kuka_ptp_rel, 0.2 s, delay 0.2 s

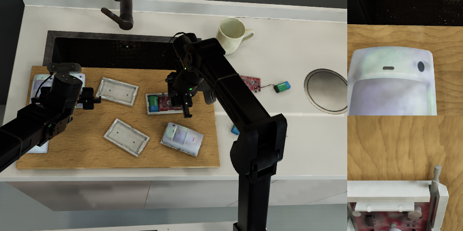R joints 17 124 110 -72 -13 104, 402 -123 44, -3 25 -97, -100 -9 1, 24. L joints -25 98 60 -9 -18 -18, 425 154 48, 71 -1 -71, -1 -100 1, 59. Camera -5 -6 862, 40 -14 -91, -5 -99 12

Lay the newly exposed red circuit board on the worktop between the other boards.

R: PTP_REL {A1 -0.04, A2 0.05, A3 -0.40, A4 0.53, A5 0.00, A6 -0.05}
R: GRIP(23.8)
L: PTP_REL {A1 -0.02, A2 0.68, A3 -0.68, A4 1.30, A5 -0.02, A6 -0.02}
L: GRIP(43.7)
